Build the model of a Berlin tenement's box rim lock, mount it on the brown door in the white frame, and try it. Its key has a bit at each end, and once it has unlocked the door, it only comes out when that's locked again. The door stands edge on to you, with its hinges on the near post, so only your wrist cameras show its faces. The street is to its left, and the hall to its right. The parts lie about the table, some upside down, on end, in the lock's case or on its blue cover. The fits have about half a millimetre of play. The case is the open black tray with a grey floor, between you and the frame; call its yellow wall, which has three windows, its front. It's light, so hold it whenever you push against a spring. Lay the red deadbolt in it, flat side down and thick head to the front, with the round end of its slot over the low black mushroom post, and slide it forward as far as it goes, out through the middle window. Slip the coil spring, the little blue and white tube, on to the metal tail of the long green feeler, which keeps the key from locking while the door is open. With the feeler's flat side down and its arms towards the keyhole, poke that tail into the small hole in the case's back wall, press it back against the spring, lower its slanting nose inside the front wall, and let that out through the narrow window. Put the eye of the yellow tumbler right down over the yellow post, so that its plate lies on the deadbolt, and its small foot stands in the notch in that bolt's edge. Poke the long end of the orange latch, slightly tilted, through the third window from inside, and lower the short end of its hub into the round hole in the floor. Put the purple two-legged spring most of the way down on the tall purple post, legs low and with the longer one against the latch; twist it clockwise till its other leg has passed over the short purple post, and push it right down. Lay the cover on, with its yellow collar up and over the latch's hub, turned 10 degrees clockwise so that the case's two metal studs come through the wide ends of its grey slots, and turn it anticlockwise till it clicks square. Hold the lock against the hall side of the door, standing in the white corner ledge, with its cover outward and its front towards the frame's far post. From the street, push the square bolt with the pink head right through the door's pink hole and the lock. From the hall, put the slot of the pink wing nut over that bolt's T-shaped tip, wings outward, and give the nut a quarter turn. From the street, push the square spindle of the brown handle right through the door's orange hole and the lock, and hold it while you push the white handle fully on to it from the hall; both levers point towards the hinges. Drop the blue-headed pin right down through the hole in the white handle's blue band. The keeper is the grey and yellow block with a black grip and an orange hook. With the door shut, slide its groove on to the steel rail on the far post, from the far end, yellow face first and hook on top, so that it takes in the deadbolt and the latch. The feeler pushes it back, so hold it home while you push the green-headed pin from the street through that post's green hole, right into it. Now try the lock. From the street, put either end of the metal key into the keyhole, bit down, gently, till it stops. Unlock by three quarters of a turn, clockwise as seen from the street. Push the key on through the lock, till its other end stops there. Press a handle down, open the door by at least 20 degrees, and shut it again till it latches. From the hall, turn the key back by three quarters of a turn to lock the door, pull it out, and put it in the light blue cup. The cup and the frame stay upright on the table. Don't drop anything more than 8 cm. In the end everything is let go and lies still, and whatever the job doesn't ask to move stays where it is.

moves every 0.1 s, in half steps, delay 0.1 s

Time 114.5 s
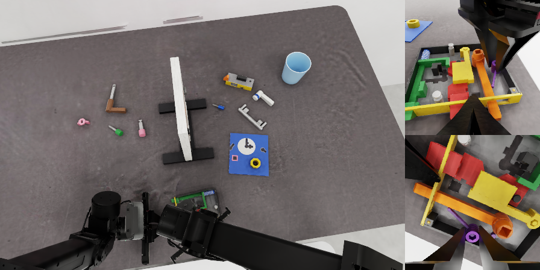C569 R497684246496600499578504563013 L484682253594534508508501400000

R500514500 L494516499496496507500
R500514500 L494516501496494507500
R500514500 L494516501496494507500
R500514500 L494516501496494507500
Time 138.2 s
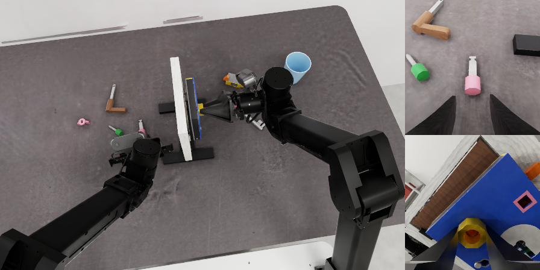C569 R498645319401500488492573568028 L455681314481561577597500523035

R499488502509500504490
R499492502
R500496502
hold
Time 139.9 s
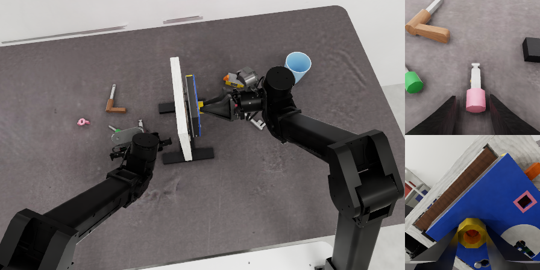C569 R498643320401499488491570571028 L453685319480561577597500525035

L504500501502504500464
L504502499500504500464
L504502499500504498478
L504502499498502499483
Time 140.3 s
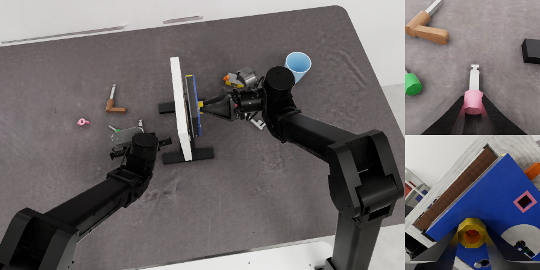C569 R498643320401499488491570571028 L453685320481560578597500524018

L504502499498502499483
L503504497498502500483
L503504497
L503502497
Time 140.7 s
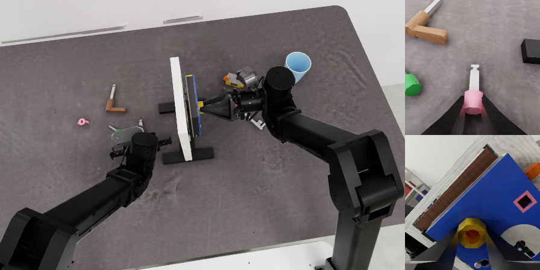C569 R498643320401499488491570571028 L453685320481560577597500524018

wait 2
R495498497 L500474498500502500490
R491496496 L500446500500504500490
R486494495 L514440513512536497490
R484492496502502500490 L525450525523568494490
R487494497 L530448528534584506490
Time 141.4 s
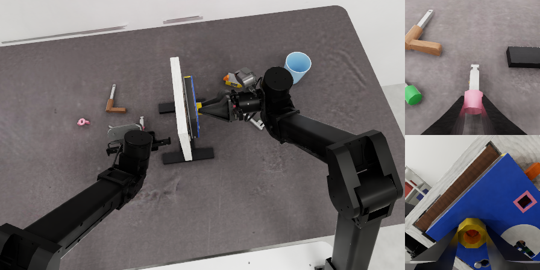C569 R496643319401499486490570571028 L455679320494560580600498509018

R489496499 L535430526547586515490
R492498494 L536418528559582529490
R494502491 L533420527563576538490
R496500491 L527428526567566547490
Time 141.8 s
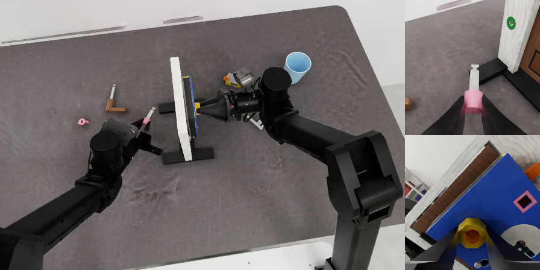C569 R496643319401500488491570571028 L460670324534540585590511459018

R494498493 L523434525569560553490
R494500493 L518436524574554556490
R494498493 L514440523576550556490
R494498493 L512448516577544555490
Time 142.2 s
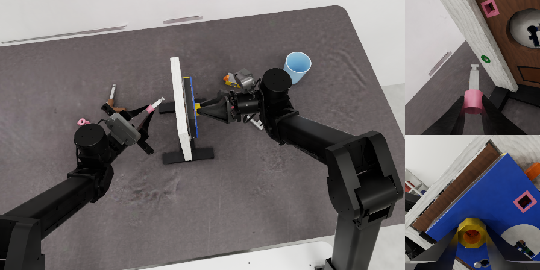C569 R496644318401499488491569571028 L464659328557520580559557443018

R494498493 L509450512579540555490
R495500495 L506454507581536552490
R495500495 L501458504581532552490
R495500497 L506468501571526544490
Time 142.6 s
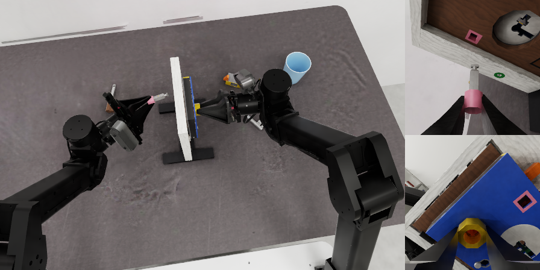C569 R496643318401499489491569572028 L466651330573505568521593470018

R497500497 L512474499562522536490
L527486502536512520490
L538492505516504508490
L528496505
